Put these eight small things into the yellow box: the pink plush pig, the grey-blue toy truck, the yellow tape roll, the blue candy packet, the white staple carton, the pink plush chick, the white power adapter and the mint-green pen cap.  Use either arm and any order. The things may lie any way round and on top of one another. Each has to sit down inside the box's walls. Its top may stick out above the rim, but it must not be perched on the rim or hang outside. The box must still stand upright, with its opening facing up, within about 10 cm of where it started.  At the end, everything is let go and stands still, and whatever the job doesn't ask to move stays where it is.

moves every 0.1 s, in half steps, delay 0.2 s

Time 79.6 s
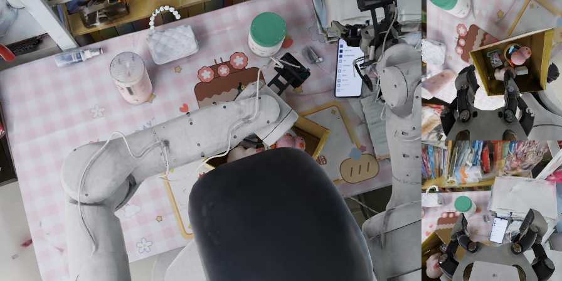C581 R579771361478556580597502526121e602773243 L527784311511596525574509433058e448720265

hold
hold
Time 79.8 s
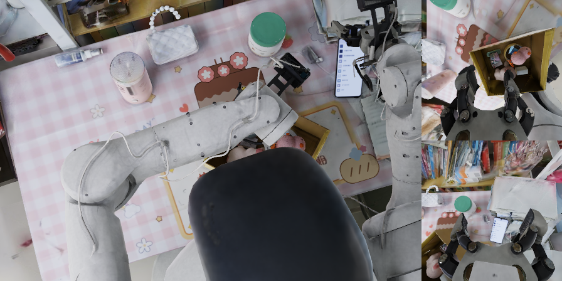C581 R579771361478556580597502526121e602773243 L527784311511596525574509433058e448720265

done
